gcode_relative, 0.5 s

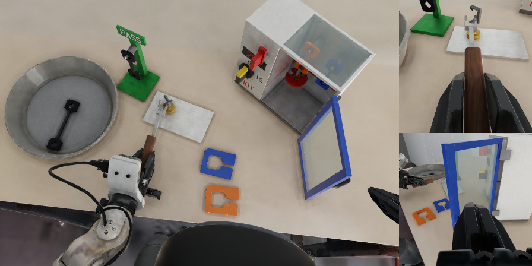R 218 -216 159, 51 86 -10, 86 -51 -1, 0. L 240 171 46, 92 -5 -39, -6 -100 0, 18. Camera 72 32 681, 34 7 -94, 19 -98 0

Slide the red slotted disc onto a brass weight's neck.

T2 G91 G1 X0.4 Y0.6 Z1.1 A-0.3 B-0.4 C0.0 S0.0
